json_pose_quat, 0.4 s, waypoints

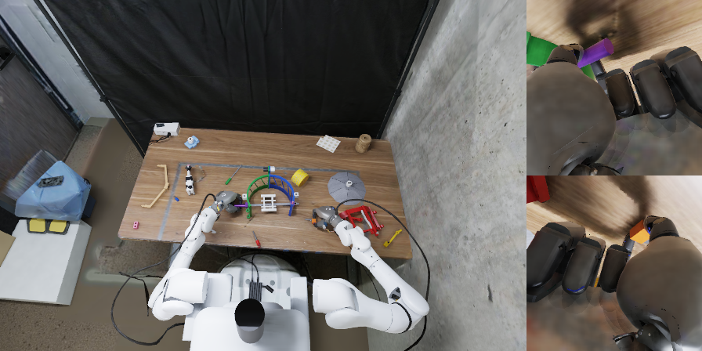R 432 -258 18, -1 4 -100, -100 -1 1, 20, tips -70 -148 229, -68 -177 229, -31 -138 134, -12 -143 127, 7 -146 125. L 494 128 26, 4 -39 -92, 100 8 1, 14, tips -49 158 217, -49 182 219, -18 147 127, 0 153 117, 17 159 112. Camera -125 -11 1378, 51 2 -86, 5 -100 1
{"right": {"position": [0.432, -0.258, 0.018], "rotation": [0.013, -0.710, 0.703, 0.018], "gripper": 0.020, "thumb": [-0.070, -0.148, 0.229], "index": [-0.068, -0.177, 0.229], "middle": [-0.031, -0.138, 0.134], "ring": [-0.012, -0.143, 0.127], "little": [0.007, -0.146, 0.125]}, "left": {"position": [0.494, 0.128, 0.026], "rotation": [0.147, 0.667, 0.718, -0.132], "gripper": 0.014, "thumb": [-0.049, 0.158, 0.217], "index": [-0.049, 0.182, 0.219], "middle": [-0.018, 0.147, 0.127], "ring": [0.000, 0.153, 0.117], "little": [0.017, 0.159, 0.112]}}

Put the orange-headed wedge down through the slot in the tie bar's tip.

{"right": {"position": [0.444, -0.268, 0.018], "rotation": [0.013, -0.805, 0.594, 0.018], "gripper": 0.000}, "left": {"position": [0.494, 0.127, 0.026], "rotation": [0.146, 0.667, 0.719, -0.131], "gripper": 0.000, "index": [-0.049, 0.182, 0.218]}}
